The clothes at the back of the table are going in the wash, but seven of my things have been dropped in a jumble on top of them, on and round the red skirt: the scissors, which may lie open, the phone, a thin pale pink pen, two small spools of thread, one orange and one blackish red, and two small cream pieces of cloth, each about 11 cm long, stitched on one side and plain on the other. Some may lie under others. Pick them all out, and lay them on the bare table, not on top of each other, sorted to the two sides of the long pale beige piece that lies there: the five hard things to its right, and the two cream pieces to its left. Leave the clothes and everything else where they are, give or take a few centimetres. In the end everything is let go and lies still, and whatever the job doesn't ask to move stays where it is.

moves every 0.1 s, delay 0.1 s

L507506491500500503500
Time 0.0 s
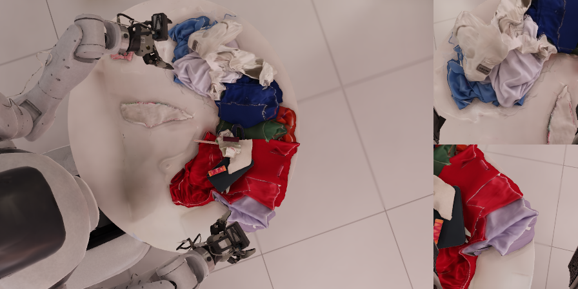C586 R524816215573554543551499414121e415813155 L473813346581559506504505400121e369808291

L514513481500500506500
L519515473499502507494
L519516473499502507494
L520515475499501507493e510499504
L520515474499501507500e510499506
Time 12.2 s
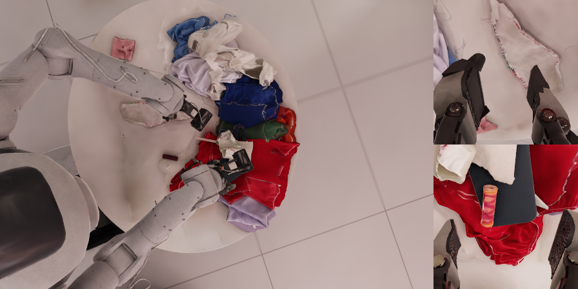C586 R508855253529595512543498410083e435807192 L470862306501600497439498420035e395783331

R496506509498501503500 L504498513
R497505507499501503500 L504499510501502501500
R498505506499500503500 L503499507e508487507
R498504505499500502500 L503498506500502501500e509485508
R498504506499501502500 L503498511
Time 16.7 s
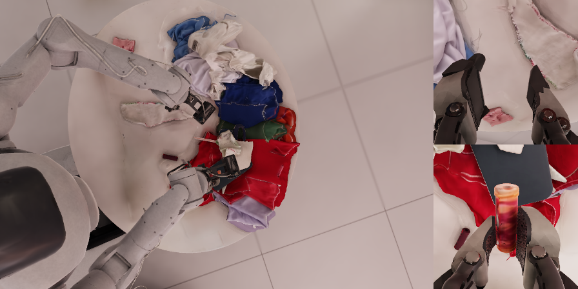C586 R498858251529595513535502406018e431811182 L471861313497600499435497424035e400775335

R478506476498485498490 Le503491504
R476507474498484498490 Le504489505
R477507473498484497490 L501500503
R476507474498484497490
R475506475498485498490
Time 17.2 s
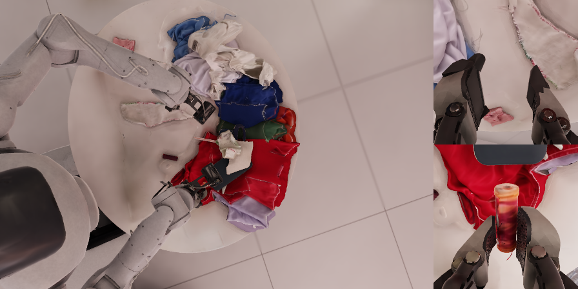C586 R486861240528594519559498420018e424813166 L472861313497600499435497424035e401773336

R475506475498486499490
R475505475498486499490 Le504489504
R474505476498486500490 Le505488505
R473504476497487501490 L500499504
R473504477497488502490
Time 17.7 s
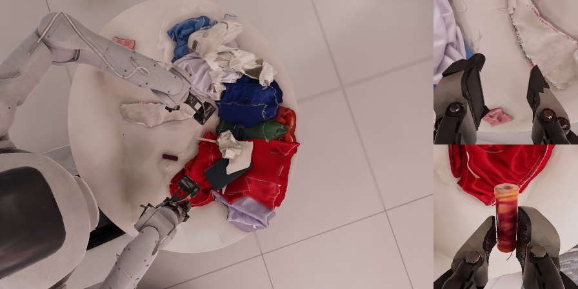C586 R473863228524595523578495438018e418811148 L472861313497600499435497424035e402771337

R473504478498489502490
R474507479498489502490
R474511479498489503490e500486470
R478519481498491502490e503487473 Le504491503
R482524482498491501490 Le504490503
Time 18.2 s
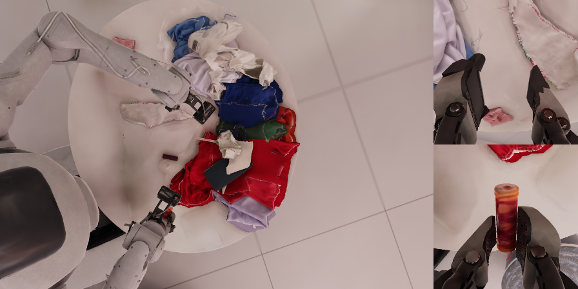C586 R459867218515596524589497454018e415806135 L471861313497600498435497424035e402770337

R485530486498493501490
R489533489499494500490
R492535491499495500490 L510499490497503498507
R493535491499496500490 L520498480495507497507
R496531494 L527496474494508497512
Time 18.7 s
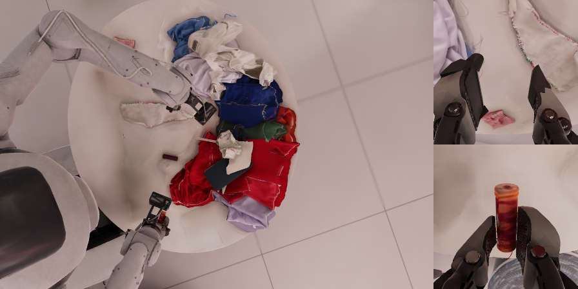C586 R453882213512596525594497465018e414803129 L474861311498600497433496426039e404769337

R497528496 L529495474493508496508
R499520499 L529495475493507495512
R500512501 L529495475494507496508
R501505502500500500520 L529495474494508496512
R501502502500500500520 L530495475494507495508
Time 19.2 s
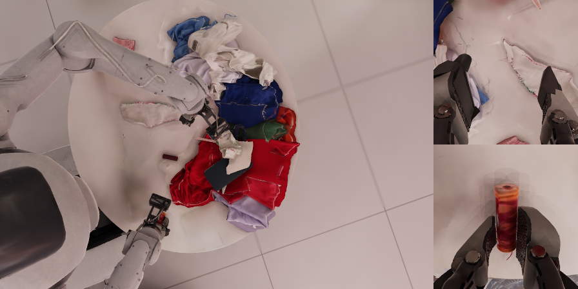C586 R452892211511596524594497466019e414804130 L487859298503599485422493437057e413770330

R502500501500500500516 L529495476494507495512
L529495475494507495508
R501489501 L529495475495507494512
R501478501 L529495475495507494509
R502470501 L526495478495507495513
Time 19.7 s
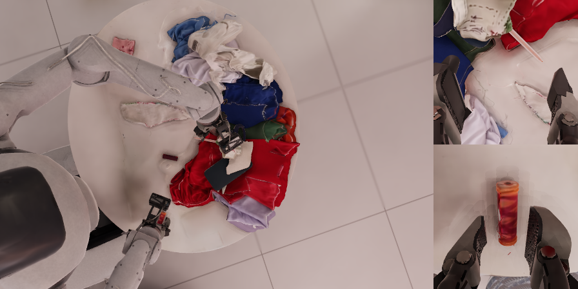C586 R452890211511597523594498466036e414803130 L502858286509596473414494449075e422771322

R502471500 L521495482496505496508
R502474500 L517495487498503497500
R502481500 L513496490498503497500
R501485499 L512496490498503497508
R501488499 L511497492499503498508
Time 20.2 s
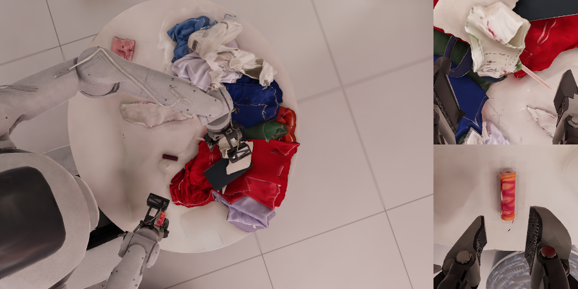C586 R452878212511596524594498466036e415802127 L510857278512594467410496456086e427770314

R501490500 L511497491499503498505
R501492500 L510497493
R501493499e507497496 L508497495499501498500
R501493499e508497495 L508496494499502498500
R502493499 L507497495499502498500
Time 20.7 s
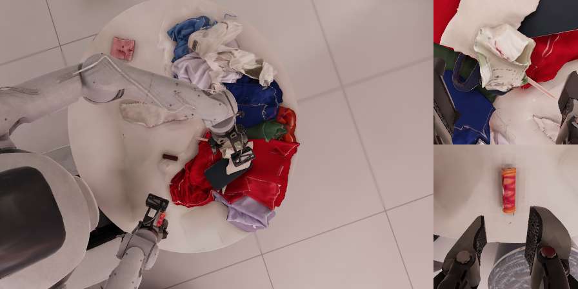C586 R452873211511596524594498466036e415801126 L514856275513592464409497459092e430770310

R502493501 L508497494e507491496
R501495500 L505497497e506491498
R502498500 L504497500
L503497500
L502497500
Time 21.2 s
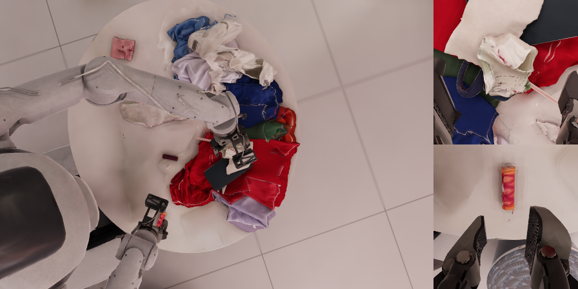C586 R452871211511596524594498466036e417800125 L515856273514592463408498460092e432768309

L502497500
L502497500
L502498500
hold
hold
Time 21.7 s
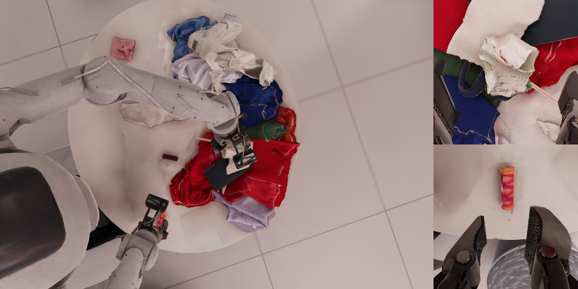C586 R452871211511596524594497466036e417800125 L516856273514592463408499461092e432768309

hold
L500506501496500495500
L499513502493499491500
L493523507491498489500
L492525504489498487500
L492528504491498489500
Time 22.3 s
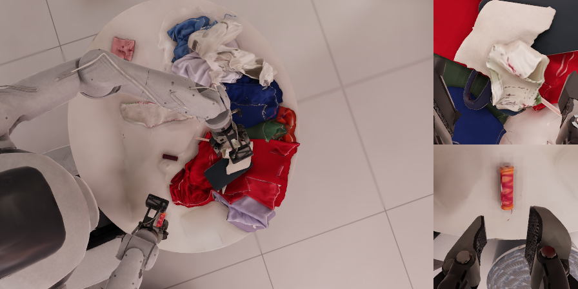C586 R452871211511596524594497466036e417800125 L517860274529584454409509459092e427772314

L493529502492499491500
L496525500496499496500
L497522499
L501513495
L500510498
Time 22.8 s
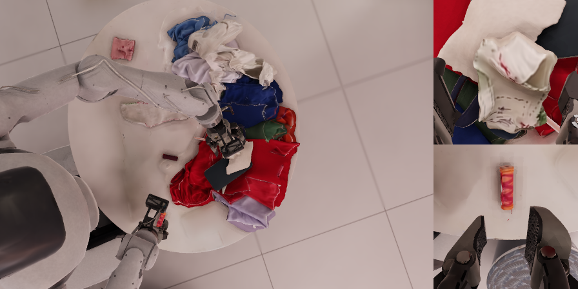C586 R452871211511596524594497466036e417800125 L516870274539576447412515456092e423778312

L498506499500500501460
L498503499500501500460
L498502499500501500460
L498502500500500501460
L499502499500500501460
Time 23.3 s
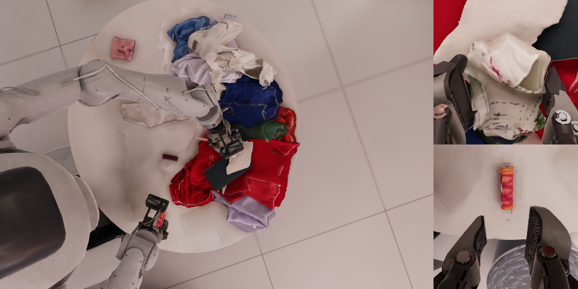C586 R452871211511596524594497466036e417800125 L516872274539576447411515456061e424779310

L499501499500500500460
L499501499500500500460
L499492500
L499483501
L499470501
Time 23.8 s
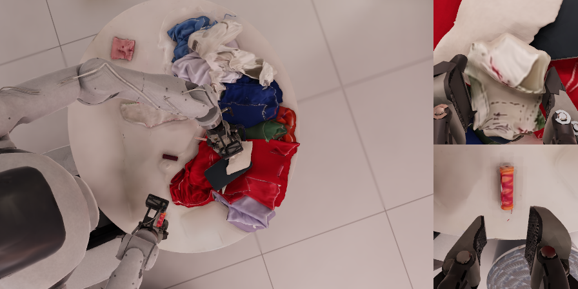C586 R452871211511596524594497466036e417800125 L515871273538576447411514456061e423778312

L498463501
L497463500
L496467500
L498480500
L501492500
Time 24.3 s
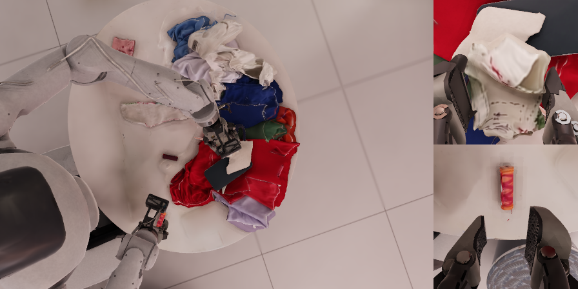C586 R452871211511596524594497466036e417800125 L513856274538576447411514456061e417773324

L501498500
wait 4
L490500511502501500490
L479502521503502501490
L476504525504501501490
L475504524504501501490
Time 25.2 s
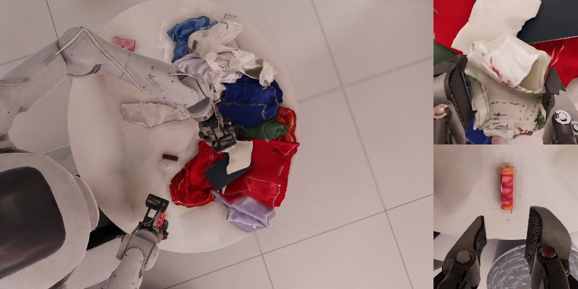C586 R452871211511596524594497466036e417800125 L509855279537577449411515458061e413771329

L473505523504502501490
L473506525504502502490
L473505523503502502490
L473504524503502501490
L473505523503502501490
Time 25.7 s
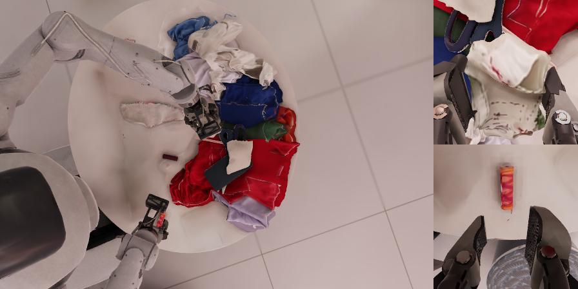C586 R452871211511596524594497466036e417800125 L497856291535581453409517461061e404768338

L473505523504502502490
L472505524504503502490
L474505524503502501490
L474504524503502501490
L472505524504502502490
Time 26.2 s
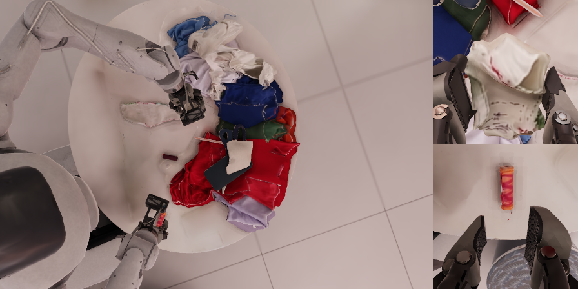C586 R452871211511596524594497466036e417800125 L484858304532585457408518466061e394764344

L473505523504502502490
L473504523503502502490
L472504524503502502490
L474505524503502502490
L474505522503502502490
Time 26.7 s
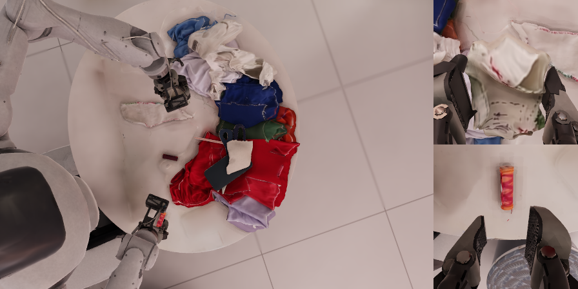C586 R452871211511596524594497466036e417800125 L471859316528588462406518470061e385759348

L473505523503502502490
L473508523503502502490
L473511523504502502490
L475516522504502502490
L476519522503501502490
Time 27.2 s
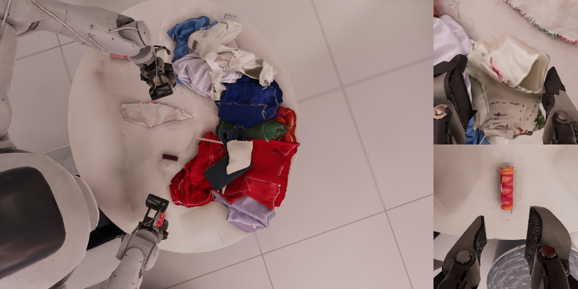C586 R452871211511596524594497466036e417800125 L459862328525591466405517475061e379756349

L479525518502501502490
L482530515502501502490
L487534509502501502490
L490536505502501502490
L491537504
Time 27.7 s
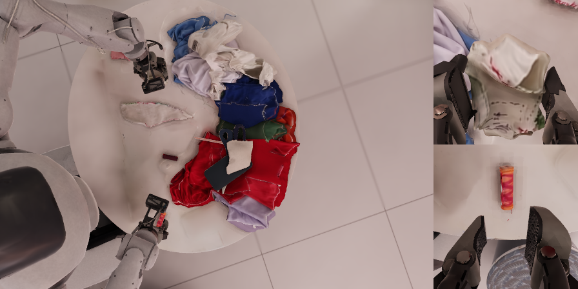C586 R452871211511596524594497466036e417800125 L452875336523592470404517478061e379760348

L491537504501501502490
L492533502
L495530499e508522488
L497522499e505518490
L498514499
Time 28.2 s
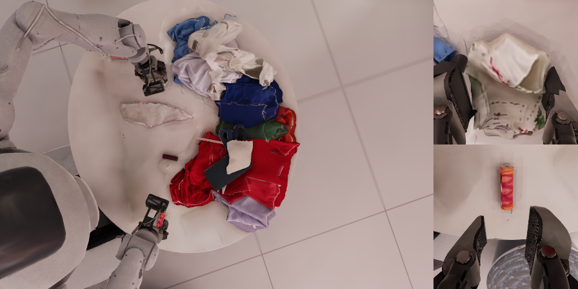C586 R452871211511596524594497466036e417800125 L449891337521593471403516479061e385769344

L499506499500500500520
L499503499500501500520
L499501499500501500517
hold
L499486499
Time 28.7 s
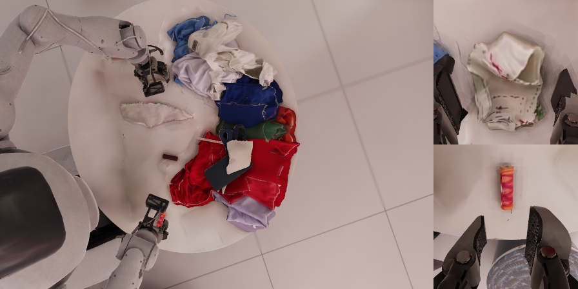C586 R452871211511596524594497466036e417800125 L449893337521593471403516480080e385770343

L499470498
L510455492501499497500
L518449484503500495500
L522453475503501494493
L523459475502501494493
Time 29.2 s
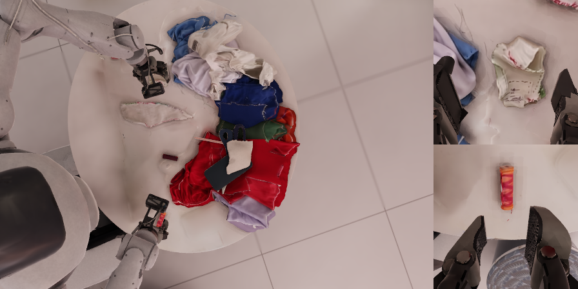C586 R452871211511596524594497466036e417800125 L453876333524594474404519480079e378762348

L522470474502501495493
L523478476503500495500
L523486473502500496495
L524489470502501496500e508512496
L525493470502501495494e510515494
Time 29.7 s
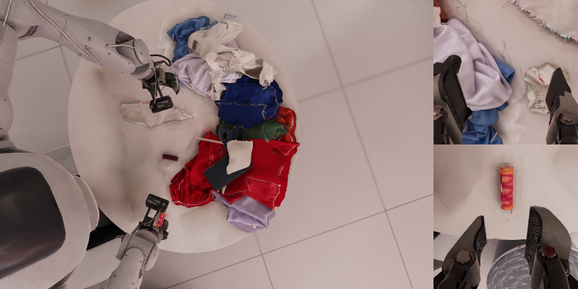C586 R452871211511596524594497466036e417800125 L464863322532593480406528481069e378759348

L523497469501501496500
L522499469502501497495
L524498469502501496500
L524497469501501496495
L524497470502500496500
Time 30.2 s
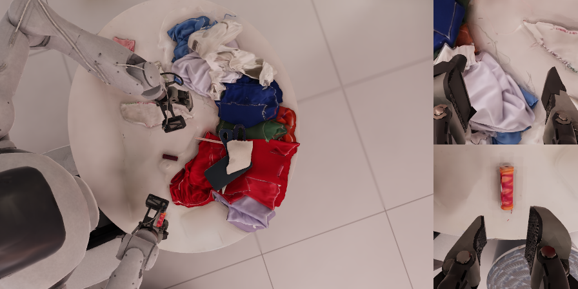C586 R452871211511596524594497466036e417800125 L476862308538591484408536483062e385766345

L525497471502500496495
L525497470502501496500
L525497472503500496494
L525497472503500496500e518518483
L525497471502501496495e518518481
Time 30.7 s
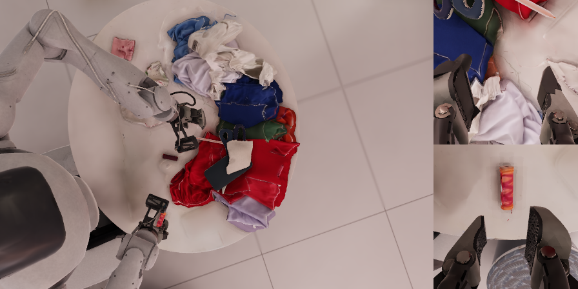C586 R452871211511596524594497466036e417800125 L489860294545589488411543485054e395773339

L523499471501500497500
L523499471502500497495
L524498471503500496500
L515498483502500497500
L512499485
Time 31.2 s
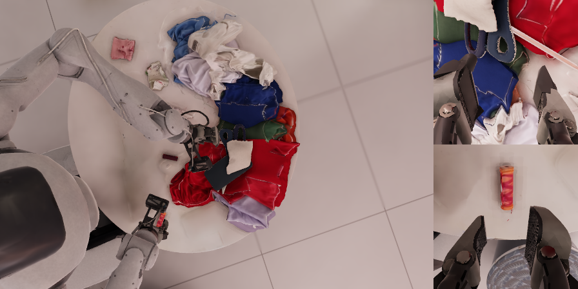C586 R452871211511596524594497466036e417800125 L500859280550586492414549486047e405779329

L514500486502500498500
L515498481502501497500
L508500489
L507500493501500499494
L508500493501500499494
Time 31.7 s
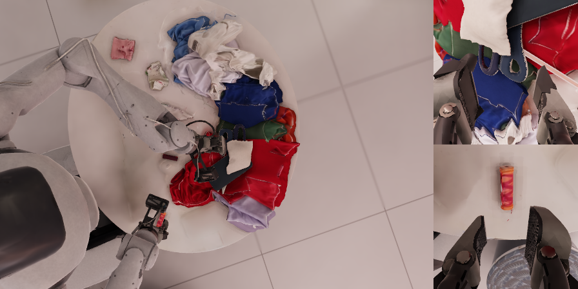C586 R452871211511596524594497466036e417800125 L506858274553585494415552488046e410781324

L508499491
L507499493
L506500495501500499500
L505500494e502505492
L505500494
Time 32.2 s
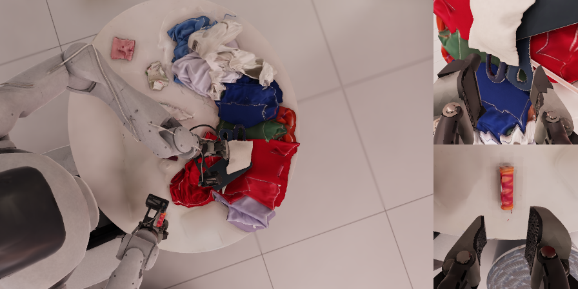C586 R452871211511596524594497466036e417800125 L509858271554584495416553489041e413782321

L504501493500500499500
L503501497
L500502498
L499502499
L499502499
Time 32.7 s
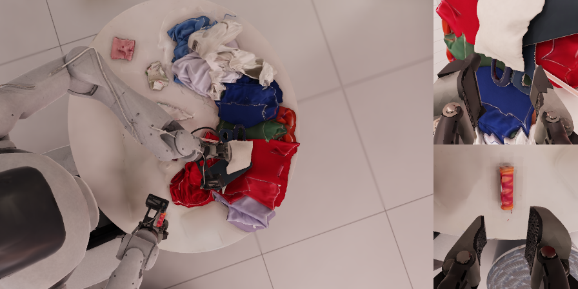C586 R452871211511596524594497466036e417800125 L511857269555583495417554489041e413783319

hold
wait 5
L501504500502498496494
L502509501504496492494
L499517501506496489490
L500520502507495487493
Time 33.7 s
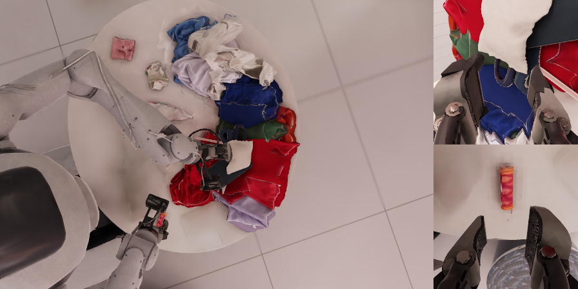C586 R452871211511596524594497466036e417800125 L512859270563578500423562488035e413785317

L502524501505496491493
L507525500503498495500
L510518502501499497500
L509514502
L508509502
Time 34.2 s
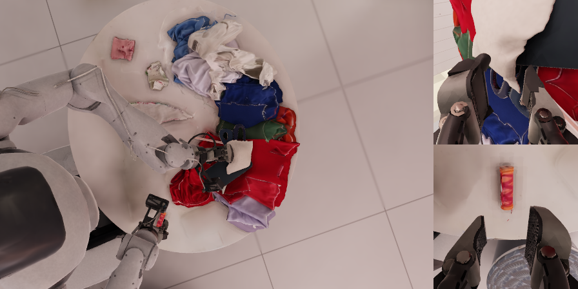C586 R452871211511596524594497466036e417800125 L515869270572569508432573488027e412790310

L507506502
L504502501501500500474
L502500501501500500474
L500500501500500501485
L499501501500500501487
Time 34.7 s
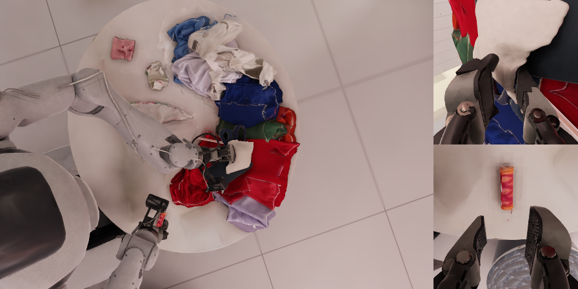C586 R452871211511596524594497466036e417800125 L518871271573568508433573489015e414790307

L499501501500500501487
L499501501500500501487
L499492501
L499482501
L500468507
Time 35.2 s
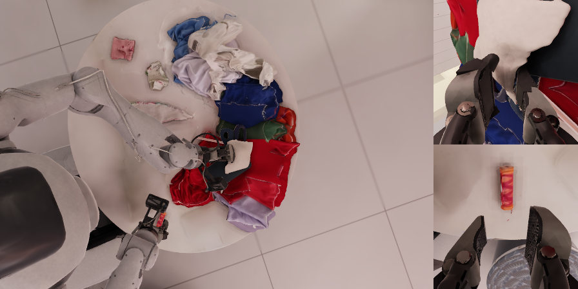C586 R452871211511596524594497466036e417800125 L517869271571570508431572489013e414790309

L500459513500500499489
L501460517500499498491
L501464515500500498491e490493520
L501480509500500499491e492498510
L502492504
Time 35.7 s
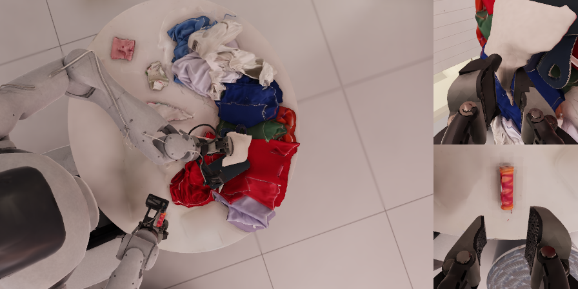C586 R452871211511596524594497466036e417800125 L516854276571569509431572489011e411786318

hold
L501498500
L501498500
L501498500
hold
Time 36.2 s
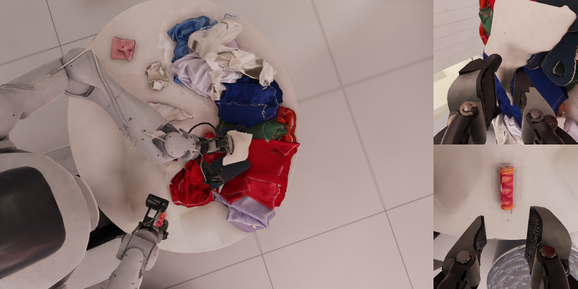C586 R452871211511596524594497466036e417800125 L516853277572569509432572489010e409786319

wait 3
L487500508
L475501516500499499491
L469505520
L468506518
L467504518501499500491
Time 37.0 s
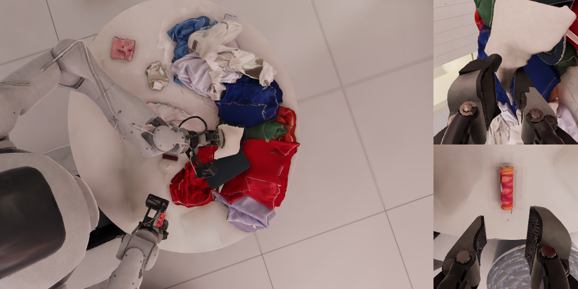C586 R452871211511596524594497466036e417800125 L507852283573568509433573488010e402785326

Re508498497 L468504518
Re509497496 L468505517
L468504519501499500491
L468504518
L467504516500499500491
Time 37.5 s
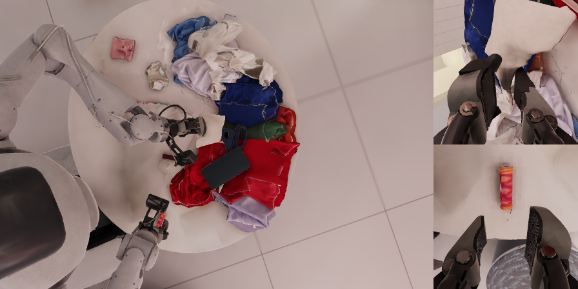C586 R453871211511596524594497466036e419800125 L492853292573567512434574488010e390782334

L467504518e470493511
L468505518501499501491e472493510
Re508497497 L469504518
Re509497497 L469503518501499500491
L467504518
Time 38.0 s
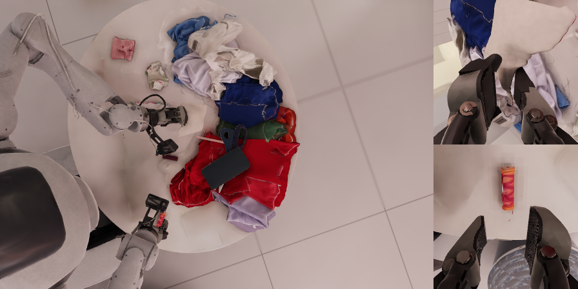C586 R452871211511596524594498466036e420799124 L477854301573566514435575488010e377777340

L467505517500499500491
L468504518
L467505518501499501491
L467504518
Re508497497 L467504517500499500491
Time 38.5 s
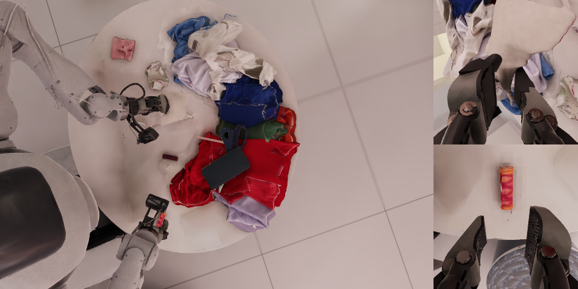C586 R452871211511596524594497466036e421799124 L462855311574565516436576487010e366769344

Re509497497 L467505518
L466505518501499501491
L467504518
L467504518501499500491
L467504519
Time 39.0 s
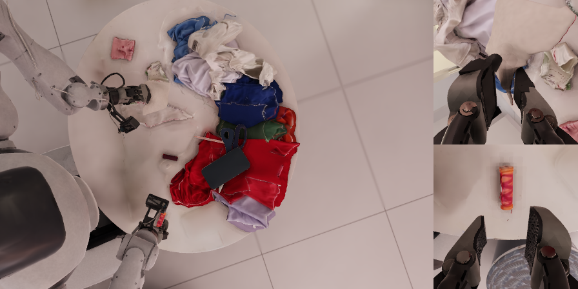C586 R453871211511596524594497466036e423798123 L446856320575564518437577487010e357760347

L466506518501499501491
L467506520
Re508497497 L466506519501499501491
Re509497497 L467508520
L467512519501499501491
